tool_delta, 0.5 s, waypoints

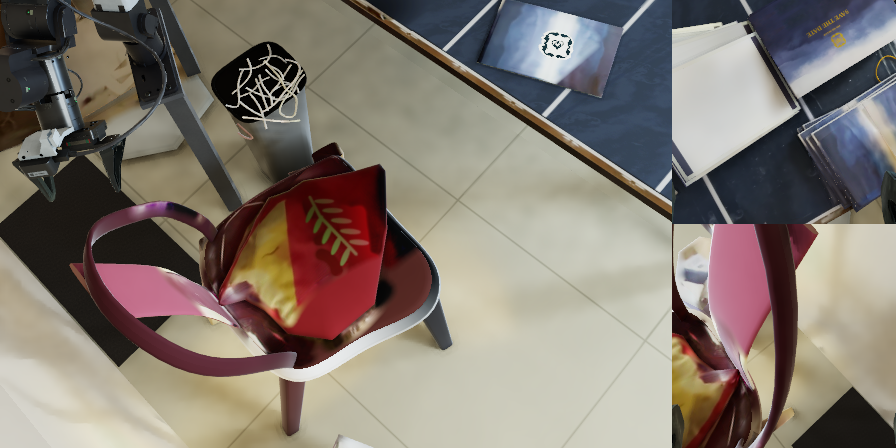R -455 824 427, 8 73 -68, -99 0 -11, 98. L -329 647 1331, 45 88 17, 31 2 -95, 98. Camera 949, -9 92 39, 100 10 0

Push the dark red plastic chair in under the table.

R506502519500501500495
